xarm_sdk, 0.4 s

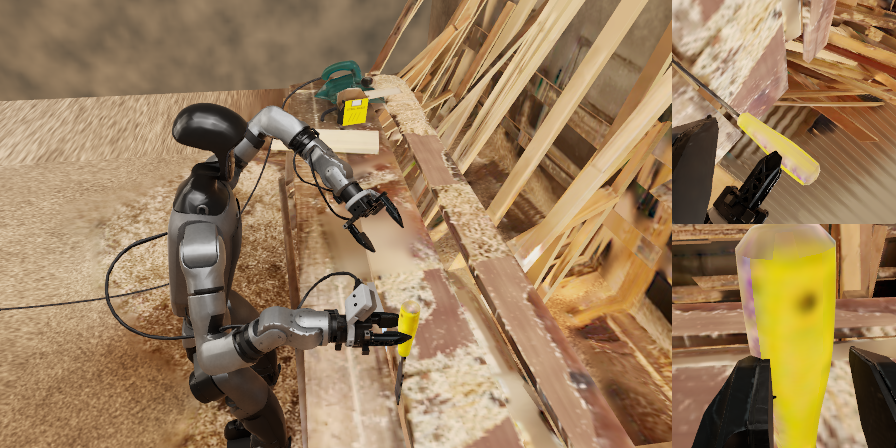R 354 -308 176, 99 -4 -10, -4 -100 -1, 32. L 367 -79 207, 52 -69 -50, 66 -5 75, 80. Camera 166 -857 829, 10 80 -59, 99 -12 0
right.set_servo_cartesian([353.8, -307.7, 176.4, -175.7, -84.2, -6.5])
right.set_gripper_position(338)
left.set_servo_cartesian([367.3, -79.2, 206.7, 124.0, 25.8, 53.0])
left.set_gripper_position(849)

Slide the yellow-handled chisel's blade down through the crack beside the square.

right.set_servo_cartesian([353.9, -308.7, 118.8, -179.0, -84.4, -3.2])
right.set_gripper_position(0)
left.set_servo_cartesian([367.2, -79.3, 206.5, 124.0, 25.7, 52.9])
left.set_gripper_position(850)
